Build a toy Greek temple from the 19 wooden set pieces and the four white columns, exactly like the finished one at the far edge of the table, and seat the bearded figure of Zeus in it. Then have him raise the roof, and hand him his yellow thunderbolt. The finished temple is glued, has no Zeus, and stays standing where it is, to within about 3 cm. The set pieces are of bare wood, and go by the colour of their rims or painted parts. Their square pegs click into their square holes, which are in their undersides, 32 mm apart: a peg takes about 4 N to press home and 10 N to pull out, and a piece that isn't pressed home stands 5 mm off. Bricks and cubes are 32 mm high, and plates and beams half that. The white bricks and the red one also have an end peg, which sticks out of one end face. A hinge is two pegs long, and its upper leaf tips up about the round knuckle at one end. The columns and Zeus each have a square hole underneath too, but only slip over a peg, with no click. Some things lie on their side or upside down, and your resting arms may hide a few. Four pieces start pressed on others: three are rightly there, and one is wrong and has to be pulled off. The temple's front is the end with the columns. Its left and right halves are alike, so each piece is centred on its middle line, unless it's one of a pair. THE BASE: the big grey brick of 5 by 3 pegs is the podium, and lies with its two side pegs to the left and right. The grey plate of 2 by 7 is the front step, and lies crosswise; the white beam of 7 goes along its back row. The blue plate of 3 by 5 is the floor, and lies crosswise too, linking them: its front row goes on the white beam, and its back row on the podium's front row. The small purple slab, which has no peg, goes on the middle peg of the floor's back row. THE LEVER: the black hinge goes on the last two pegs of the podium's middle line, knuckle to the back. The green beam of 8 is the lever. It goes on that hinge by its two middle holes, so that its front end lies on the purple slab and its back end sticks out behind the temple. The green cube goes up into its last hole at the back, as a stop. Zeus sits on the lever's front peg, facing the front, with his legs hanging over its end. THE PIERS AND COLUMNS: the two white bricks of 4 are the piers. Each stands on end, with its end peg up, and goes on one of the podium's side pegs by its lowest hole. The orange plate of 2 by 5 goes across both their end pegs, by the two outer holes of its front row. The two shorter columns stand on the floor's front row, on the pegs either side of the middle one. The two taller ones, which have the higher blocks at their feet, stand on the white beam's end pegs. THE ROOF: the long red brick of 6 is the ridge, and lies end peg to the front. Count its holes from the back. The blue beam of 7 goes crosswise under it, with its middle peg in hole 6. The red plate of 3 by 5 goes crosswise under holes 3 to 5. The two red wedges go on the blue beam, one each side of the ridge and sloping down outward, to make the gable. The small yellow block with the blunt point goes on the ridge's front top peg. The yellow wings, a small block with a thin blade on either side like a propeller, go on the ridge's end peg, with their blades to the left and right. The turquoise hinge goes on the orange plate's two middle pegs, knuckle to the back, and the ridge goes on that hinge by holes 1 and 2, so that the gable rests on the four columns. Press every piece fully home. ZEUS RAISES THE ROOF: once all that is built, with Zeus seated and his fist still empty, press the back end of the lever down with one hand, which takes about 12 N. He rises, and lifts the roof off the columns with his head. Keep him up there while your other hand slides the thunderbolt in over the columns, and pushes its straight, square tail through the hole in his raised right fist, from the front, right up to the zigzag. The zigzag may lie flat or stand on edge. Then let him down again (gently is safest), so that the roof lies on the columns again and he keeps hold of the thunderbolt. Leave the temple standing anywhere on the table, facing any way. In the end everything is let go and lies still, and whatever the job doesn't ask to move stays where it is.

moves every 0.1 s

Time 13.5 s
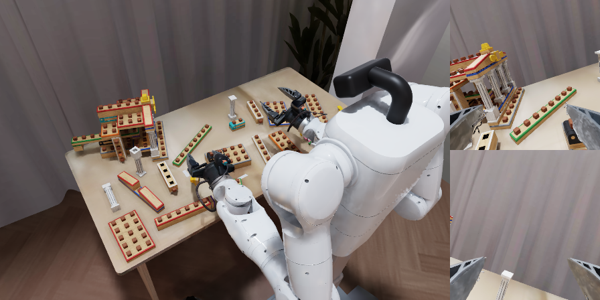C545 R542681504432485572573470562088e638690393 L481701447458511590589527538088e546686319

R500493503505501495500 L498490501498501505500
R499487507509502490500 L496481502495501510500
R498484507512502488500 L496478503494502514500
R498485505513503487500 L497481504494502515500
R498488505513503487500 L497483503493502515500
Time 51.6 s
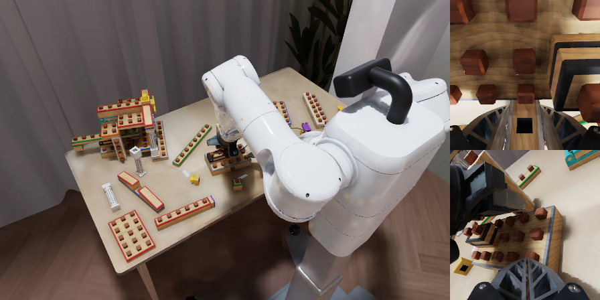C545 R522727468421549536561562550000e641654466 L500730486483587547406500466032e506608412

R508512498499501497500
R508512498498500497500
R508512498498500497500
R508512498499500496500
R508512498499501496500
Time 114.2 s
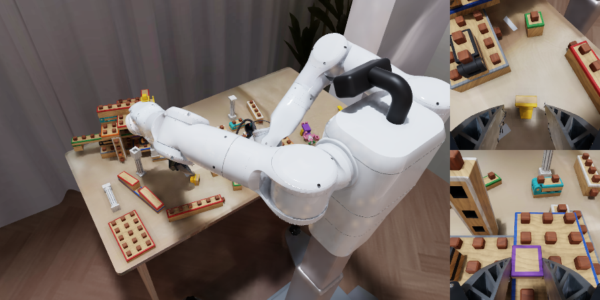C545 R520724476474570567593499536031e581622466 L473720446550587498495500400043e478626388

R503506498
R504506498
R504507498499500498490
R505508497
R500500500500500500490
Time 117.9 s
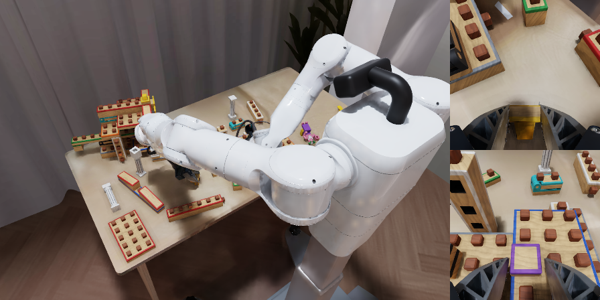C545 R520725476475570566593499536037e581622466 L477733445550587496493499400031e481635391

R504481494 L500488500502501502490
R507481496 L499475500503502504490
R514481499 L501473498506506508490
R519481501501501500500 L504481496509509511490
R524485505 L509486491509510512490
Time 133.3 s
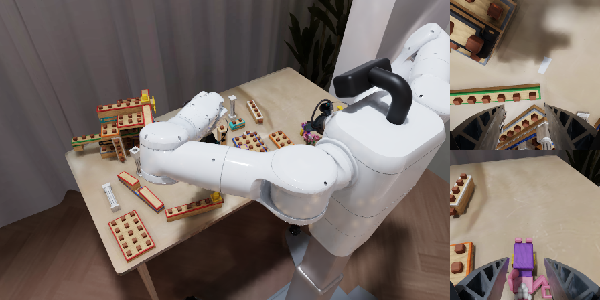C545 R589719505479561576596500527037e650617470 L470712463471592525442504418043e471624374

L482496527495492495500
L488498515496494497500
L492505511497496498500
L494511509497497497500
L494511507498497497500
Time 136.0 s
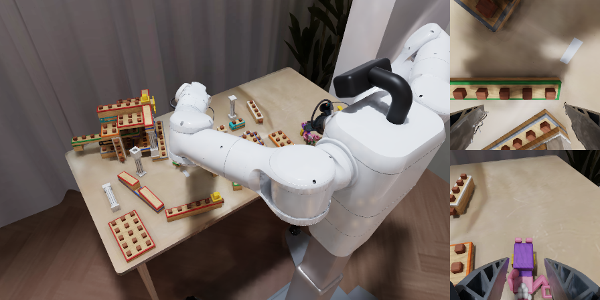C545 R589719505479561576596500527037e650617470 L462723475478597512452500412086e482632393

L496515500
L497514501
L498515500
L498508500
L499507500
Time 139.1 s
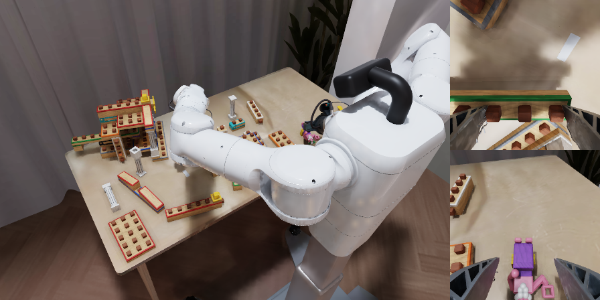C545 R589719505479561576596500526059e650617471 L461722475478597512448499414078e482632393

L505461501501507500490
L505476502501505500490
Re505504498 L505476500501506500490
Re505505498 L506469497500508500490
L506460499501508500490
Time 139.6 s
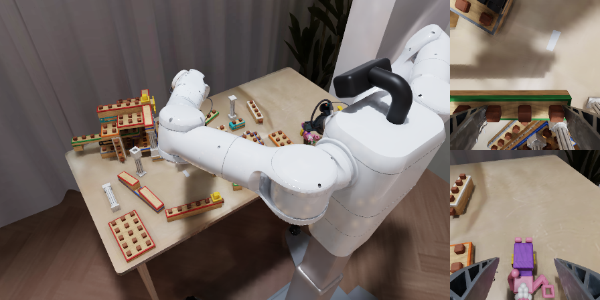C545 R589719505479562576596500526059e651618470 L463707474479597515439499421078e477624387

L506475501501505500490
L508477498500505500490e495495491
L512472494500508499490e493492487
L514464496502509499490
L509477498501506500490
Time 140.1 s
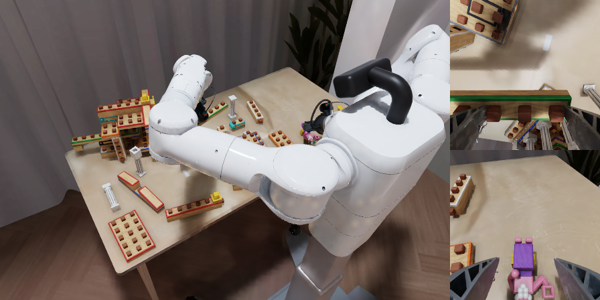C545 R589719505479561576596500526059e651618470 L467694472482597518430500429078e474618382

L515483495500506500490
L523482489500508500490
L528476488501510500490
L518485493501506500490
L519491492501506500490
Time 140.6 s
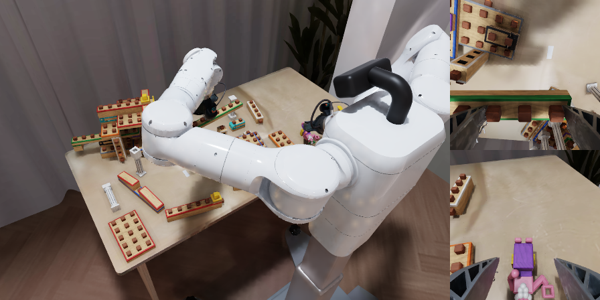C545 R589719505479561576596500526059e651618470 L477686467484597520422500438078e472614377

L526493486500508500490
L533491484500510500490
L521493491501506500490e499489494
L520497491501506500490e499490494
L526500486500508501490
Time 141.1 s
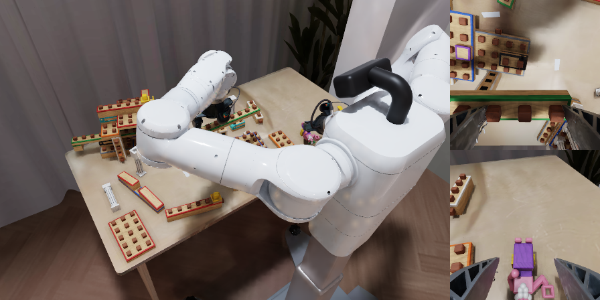C545 R589719505479561576596500526059e651618470 L490684460487597522414500448078e471611372

L533501483500510500490
L520499490500506500490
Re504503498 L519502490501506500490
Re504504498 L526505487501508500490
L532508483500510500490
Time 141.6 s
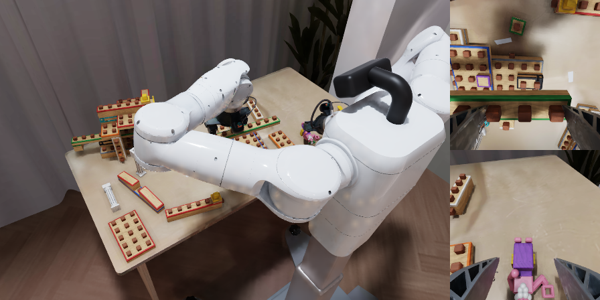C545 R589719505479561576596500526059e652618470 L503686453490597524408500461078e470611370

L520505490500506500490
L517512491500505500490
L519520490501507500490e500505503
L525527486500509500490
L514515492499506500490
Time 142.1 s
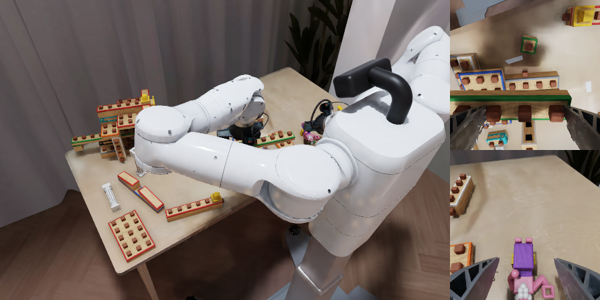C545 R589719505479561576596500526059e652618470 L512694448492596525404500471078e470613371

L510519495499506500490
L507528497501506500490
L510534493499507500490
L507522495499505500490
L504517499500503500490e500514500
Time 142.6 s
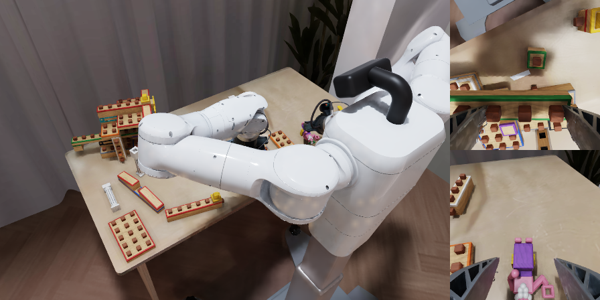C545 R589719505479561576596500526059e652619469 L517707446495597525402500482078e470619373

L501517500501503500490
L502516499
L500513500500502500490
L500511500
L500508500
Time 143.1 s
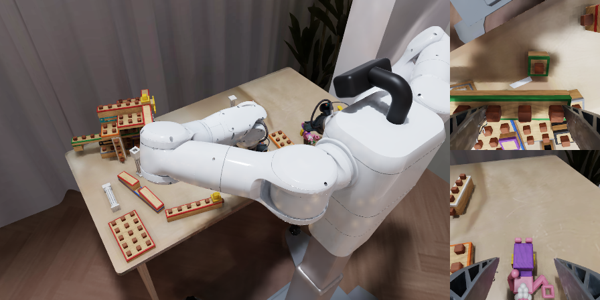C545 R589719505479561576596500526059e652619469 L517714445496597526401500486078e470624373

L501507500500501500490
L501507501
L501507500500501500490
L500507501
L500504501
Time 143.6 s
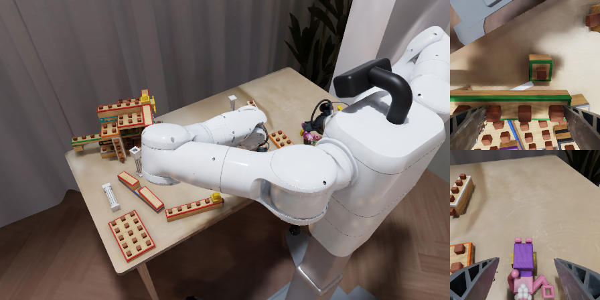C545 R589719505479561576596500526059e652619469 L518717445497597525401500487078e471626374

hold
hold
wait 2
L504504495501501500490
L507507490
L508509486
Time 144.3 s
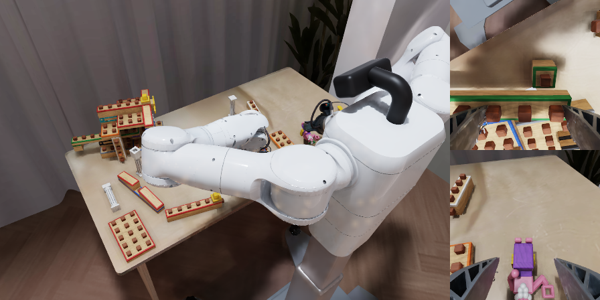C545 R589719505479561576596500526059e652619469 L520719443497596526401500488078e470627373

L505506489
L504505491
L504504494
L502505496
L500505498
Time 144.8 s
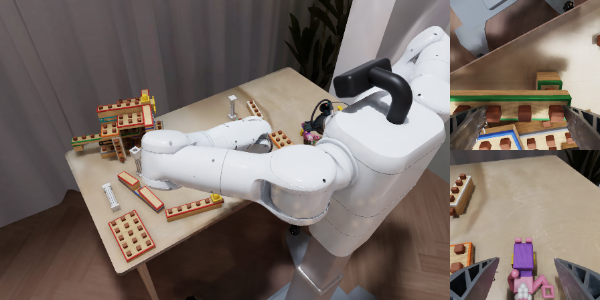C545 R589719505479561576596500526059e652619469 L521722440497596526401500488078e470628372

L500506500
L500507501
L500505500
L500503499
L500501500
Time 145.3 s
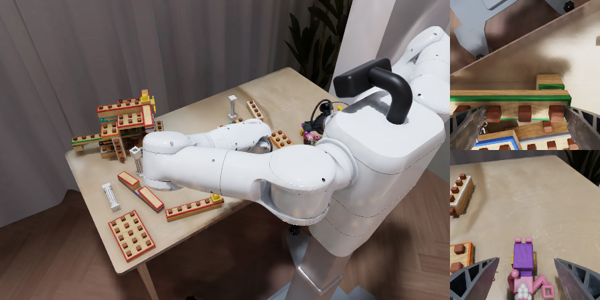C545 R589719505479561576596500526059e652619469 L521724440497596526401500488078e471630373

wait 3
L500502500
L500503499
L500504498
L501505497499500499490
L501506496
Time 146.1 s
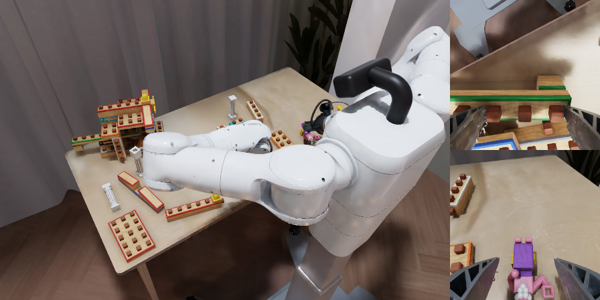C545 R589719505479561576596500526059e652619469 L521725440497596527401500488078e471630373

L501506496
L501506495
L500500500
L500500500500500500490
hold
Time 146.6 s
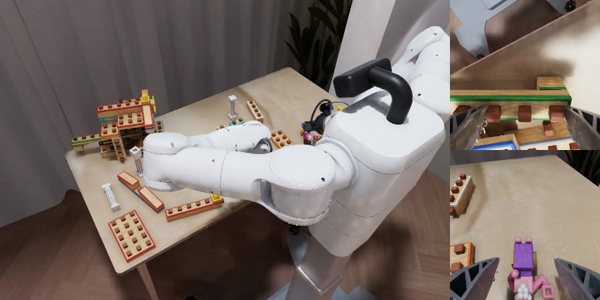C545 R589719505479561576596500526059e652619469 L521726440497596527401500488078e471630373

hold
hold
hold
L499486499
L498471500500499500490
L480464511501496500490
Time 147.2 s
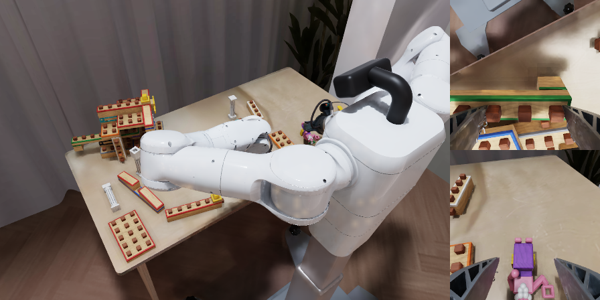C545 R589719505479561576596500526059e652619469 L520719439497597525401501486078e470627371

L464468517501495500490
L459477519502494501490
L464484517502494501490
L467487514500495500490
L466487516501495500490
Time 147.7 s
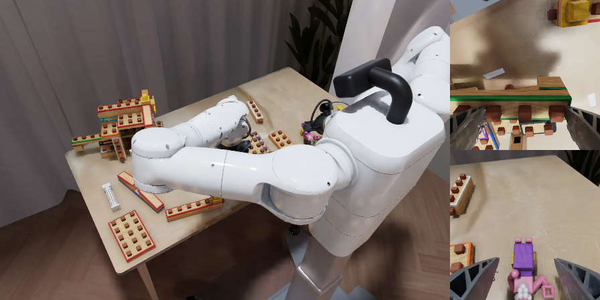C545 R589719505479561576596500526059e652619469 L502710447495597526403501478078e468622365

L465488516501494501490e499502494
L466489515501494501490e499503496
L467491515501495500490
L467492514501496500490
L470492513501496501490
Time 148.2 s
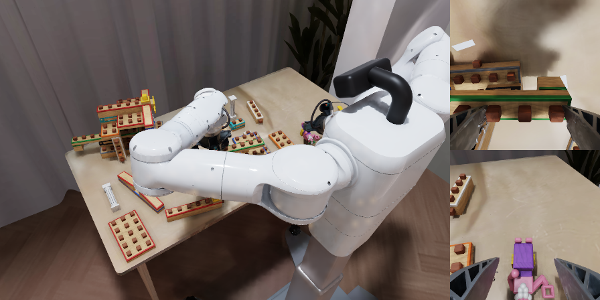C545 R589719505479561576596500526059e652619469 L486707453492596526405501470078e468622364

L477493510501496501490
L484500508
L489506507500498500490
L491508505
L493506504
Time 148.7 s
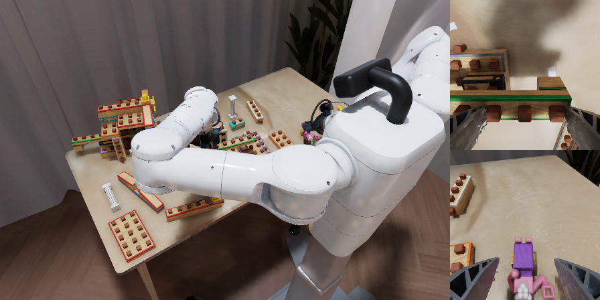C545 R589719505479561576596500526059e652619469 L479708456491596526406501466078e468623366

L493505502
L495505502500499500490
L495505502e501496504
L494505503e501495504
L493503503
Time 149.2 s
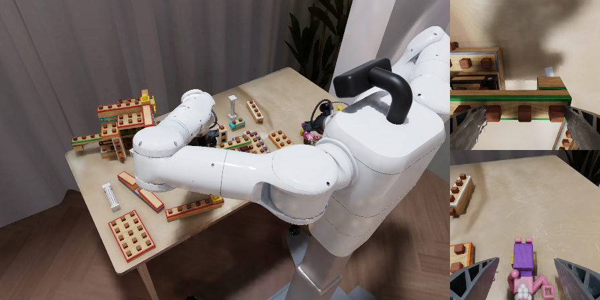C545 R589719505479561576596500526059e652619469 L477711457491596526406501465078e468622367

L496501502
L499499502
hold
hold
L499503500500499500490
L498506500
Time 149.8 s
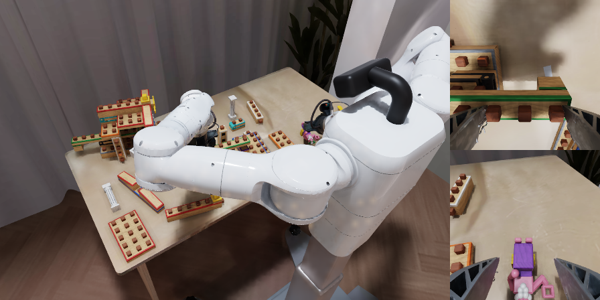C545 R589719505479561576596500526059e652619469 L476712457491596525407501464078e469623367

L498507499
L499505500500499501490
L499506500
L500507500
L499505500
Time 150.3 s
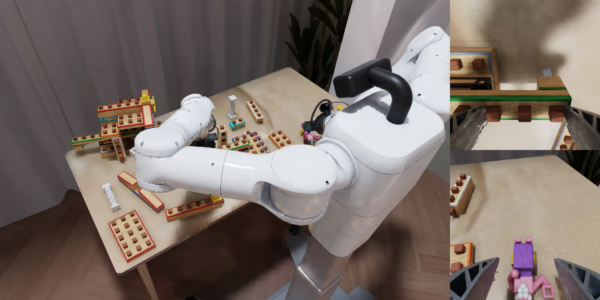C545 R589719505479561576596500526059e652619469 L476715457490596526407500463078e469624368

L500503500
hold
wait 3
L500502499
L499504499
L500505498
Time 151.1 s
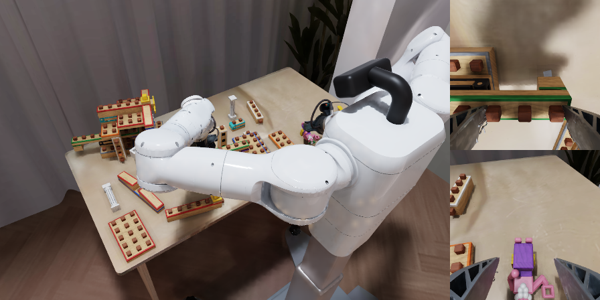C545 R589719505479561576596500526059e652619469 L476716457490596526407500464078e469625368

L500504498499500500490
L500506497
L500507496498500500490
L500508495
L500509494
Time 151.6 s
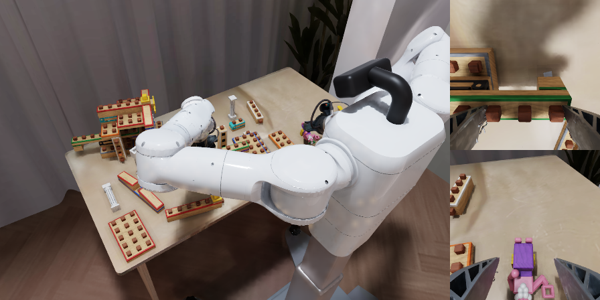C545 R589719505479561576596500526059e652619469 L476717457490596525407500463078e469625369

L500510493498500500490
L500510493
L500500500500500500490
L500500500
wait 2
R499511503
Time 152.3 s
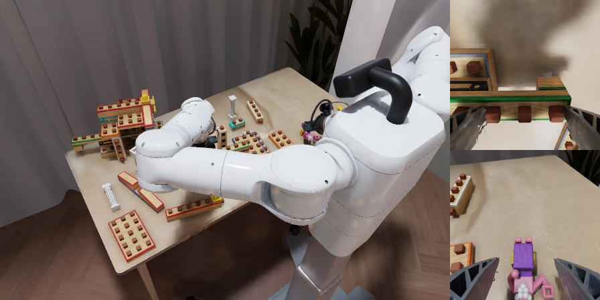C545 R589720506479561576596500526059e652619470 L476718457490596525407500463078e469625368

R498520505
R498518503500500501500
R498514504e497511501
R498513505e498510501
R499512506
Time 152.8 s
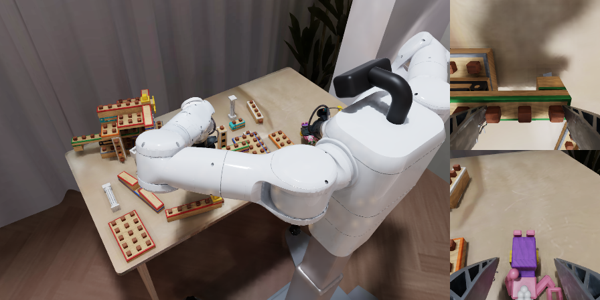C545 R588728508479561576597501526059e648624472 L476718457490596525407500463078e469625368

R499507503
R498505503
R498506503
R498507503
R498507503
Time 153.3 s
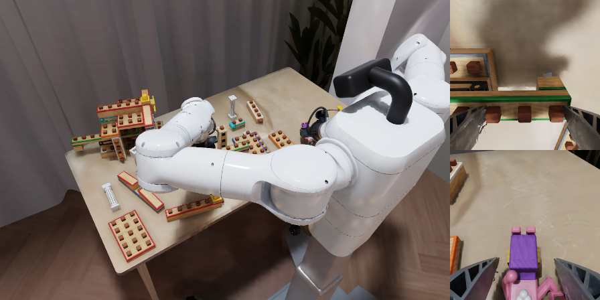C545 R588731510479561576597501526059e646626472 L476718457490596525407500463078e469625368

R498507503e502508499
R498505502e504507498
R500503501
hold
hold
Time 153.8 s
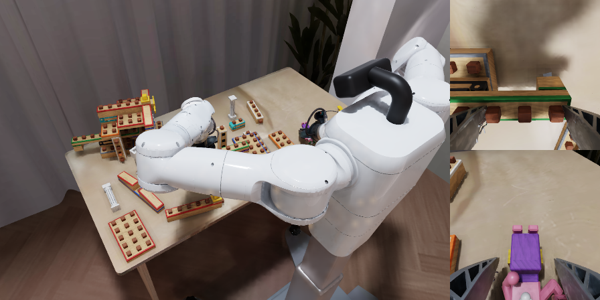C545 R587733510479561576597501526059e646628472 L476718457490596525407500463078e469625368

hold
hold
R500500500500500500460 L500501499500500500514
R500500500500500500460 L500501499500500500511
R500500500500500500460 L500501499500500500508
R500501500500500500465
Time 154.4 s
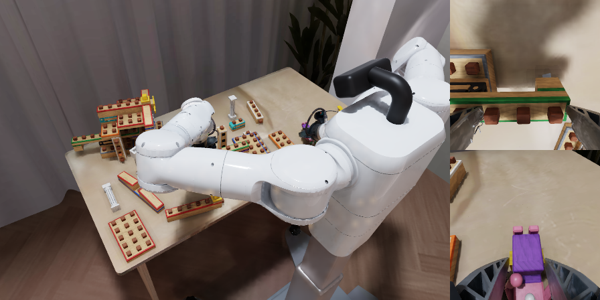C545 R587732510479561576597501526036e646628472 L475718457490596525407500463086e469625368

R500501500500500500465
R501500500500500500465
R501500499
R500500499
L500496500
L500492499
R500488500500498498490 L499489499
R500476500500496496490 L499488500
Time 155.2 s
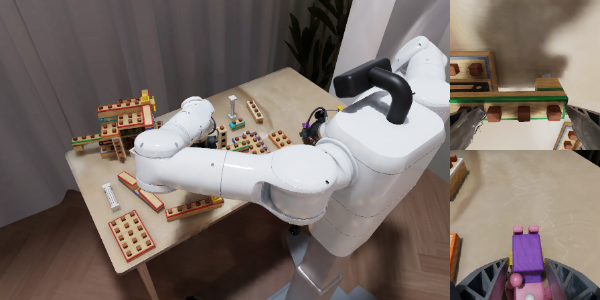C545 R588730510479562575596498528036e648626471 L476716456490596525407500464086e469624367

R496474501501491493490 L500487501
R493480499501487490490e516488492 L499487501
R492485498501486489490e512491494 L498488500501500501500
R490487497501486489490 L497489499
R488488497501485489490 L495490497502499501500
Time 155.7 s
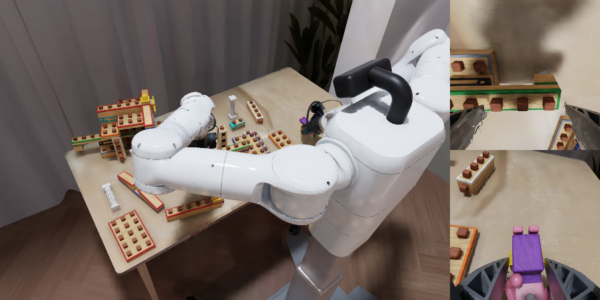C545 R584723508474566570584480550036e653620469 L475712455490596525407500463086e468622365

R488490496502485490490 L491491495503499501500
R488491496502485490490 L490492494
R488493495502484489490 L490492494502499501500
R487492497503484490490 L490492494503499501500
R488493496503484490490 L490493494503499501500
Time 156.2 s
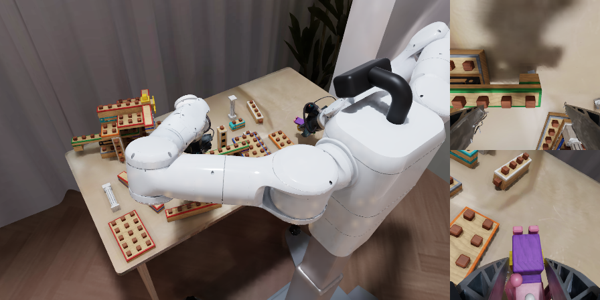C545 R579720506469570565564465569036e652615469 L471709451488595528407500462086e467622359

R488493496503484490490e500494499 L490494494e499494489
R488494496503484490490e500494499 L490494494502500501500e499494489
R488494496503485491490 L488496493503499502500
R488493496503484491490 L488498492503499502500
R489494496503483491490 L489498492
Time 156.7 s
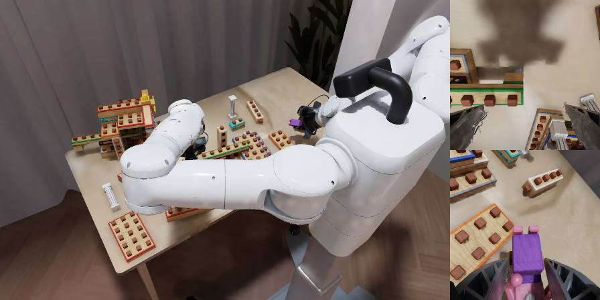C545 R574718503464573558533452581036e650611470 L466708447486594532408499461086e466620352

R489494496504483492490 L489498492502499501500
R489495496504484492490 L488498492503499501500
R490496496504484491490 L488498492503499501500
R490495497504483492490 L488499492502499502500
R490495497504483492490e493488500 L489499492502499502500
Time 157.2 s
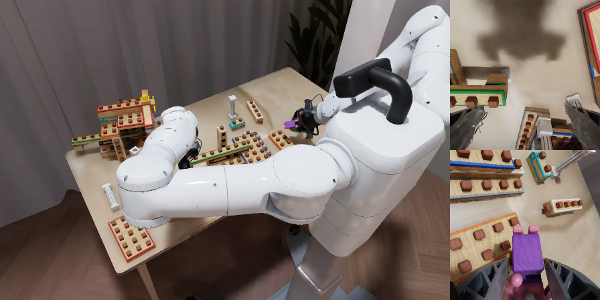C545 R568716499458576549495444583036e645604470 L460708442483592536408499460086e466621345

R491495498505483492490e492489500 L489500492
R490495497505483493490 L489500492502499501500
R491496498505483493490 L488500492503499501500
R491496498506483493490 L488500492503499501500
R495497500504491496490 L493500495
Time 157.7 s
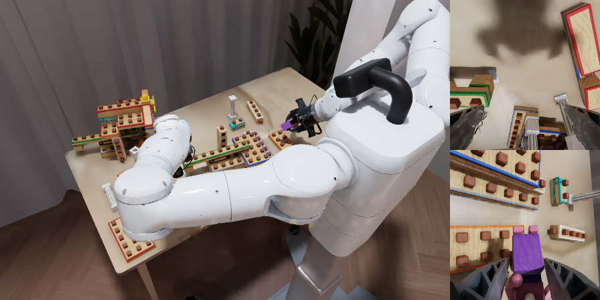C545 R563714497454578542465440572036e638597471 L455708438481590539409499459086e467621339

R495497499503492497490 L494499496
R494497498503489496490 L493499496502499501500
R493497499503489496490 L491499495
R496497501502495498490 L496500497
R496497501502495499490 L495499497
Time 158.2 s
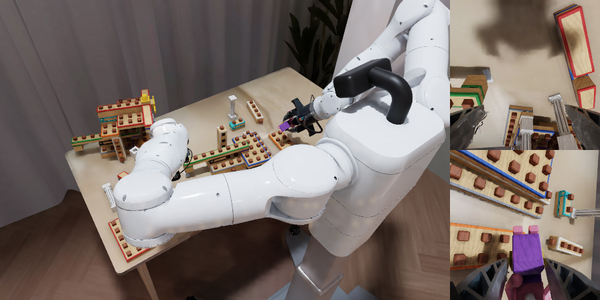C545 R560713496452579538451440563036e634594470 L452708436481589541409499458086e467622336

R495498499503492498490 L494499496501500501500
R495498499504490497490 L492500496
R495498499503491497490 L494500497502499501500
R498498501502496499490 L495499498
R499498502e503501500 L498499499
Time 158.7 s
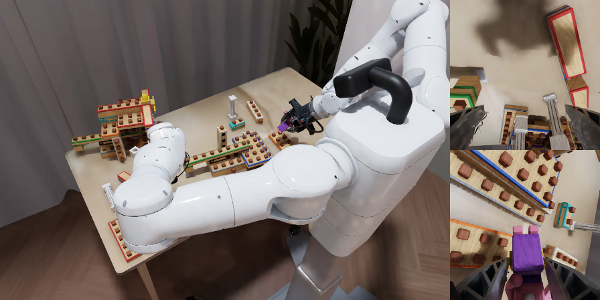C545 R559713495450579536442439554036e631592470 L450708435479588542410499457086e468622334

R499498501
R498499500
R498499500
hold
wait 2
R496498498502493498490 L495500497
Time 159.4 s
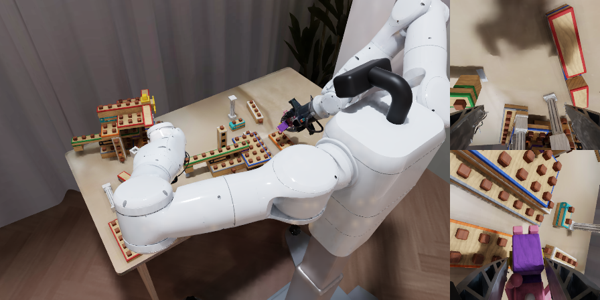C545 R558713495450579535441439553036e631591470 L450708435479588542409499458086e468622333

R492497496504485495490 L491500493502500501500
R491497497506482495490 L488501491502499501500
R492497498507483495490 L490503490502499501500
R493498497506483495490 L490503491502499501500
R492497496506482496490 L490503490502499501500
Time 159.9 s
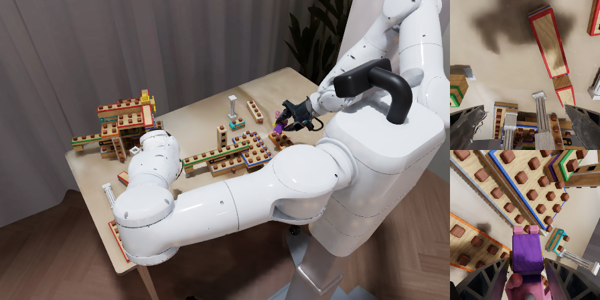C545 R553711492446580526423440524036e623587468 L444708431477586546410499457086e469622328

R493498497507483496490 L490502491502499501500
R493498497507483496490 L489503490502499501500
R492497497507483497490 L489503491502499501500
R492497498507483498490e490496497 L489503490502498501500
R492497497507482498490e491497497 L490503490
